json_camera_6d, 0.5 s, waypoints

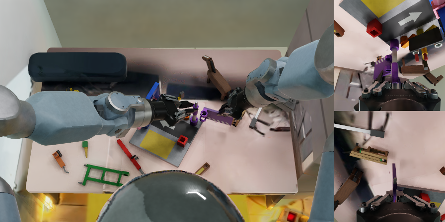R 155 7 1247, -40 27 87, -31 86 -41, 7. L 78 -9 1215, 74 -6 67, -42 -82 40, 15. Camera 1215, 0 -43 -90
{"right": {"position": [0.155, 0.007, 1.247], "rotation": [0.861, 0.436, 0.260, -0.310, 0.857, -0.410], "gripper": 0.007}, "left": {"position": [0.078, -0.009, 1.215], "rotation": [-0.521, 0.575, 0.630, -0.422, -0.816, 0.395], "gripper": 0.015}}

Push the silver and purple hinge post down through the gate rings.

{"right": {"position": [0.155, 0.007, 1.247], "rotation": [0.861, 0.438, 0.260, -0.312, 0.857, -0.410], "gripper": 0.000}, "left": {"position": [0.079, -0.012, 1.207], "rotation": [-0.520, 0.576, 0.630, -0.423, -0.815, 0.396], "gripper": 0.000}}
